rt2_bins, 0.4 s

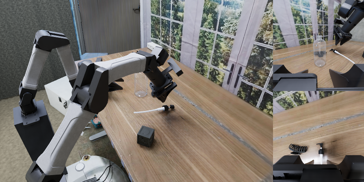R 550 -84 91, 60 -3 -80, -23 -96 -13, 45. L 464 159 57, 85 -52 2, -52 -85 -3, 74. Camera 97 -627 603, 42 71 -56, 86 -51 0

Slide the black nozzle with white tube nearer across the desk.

0 140 127 109 122 130 127 100 151 111 125 128 128 127 0
